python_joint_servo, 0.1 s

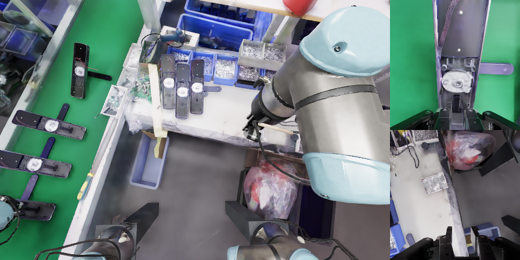R joints 92 -101 104 -94 -90 -63, 410 -158 300, 0 0 -100, -91 42 0, 33. L joints 134 -97 138 -130 -90 148, 148 635 66, -1 -2 -100, 97 -23 0, 18. Camera 283 8 746, 24 -3 -97, -2 -100 2
right.servo_j([1.603, -1.759, 1.816, -1.635, -1.572, -1.104])
right.gripper.move(0.033)
left.servo_j([2.346, -1.693, 2.415, -2.273, -1.579, 2.579])
left.gripper.move(0.018)

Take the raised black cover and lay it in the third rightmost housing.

left.servo_j([2.282, -1.906, 2.399, -2.045, -1.581, 2.515])
